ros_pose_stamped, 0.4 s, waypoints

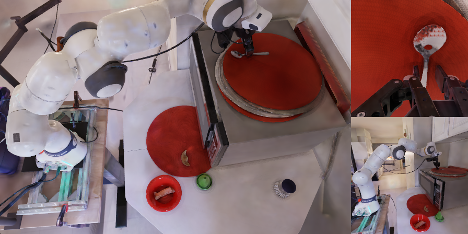R 796 260 337, 34 0 -94, 0 100 0, 28. Camera 459 -368 1028, 3 46 -89, 100 -8 -1
pose: {position: {x: 0.7959, y: 0.2601, z: 0.3373}, orientation: {x: 0.000, y: 0.985, z: -0.001, w: 0.174}}
gripper: {position: 0.0283}

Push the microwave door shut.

pose: {position: {x: 0.7855, y: 0.2559, z: 0.3623}, orientation: {x: -0.002, y: 0.985, z: 0.001, w: 0.171}}
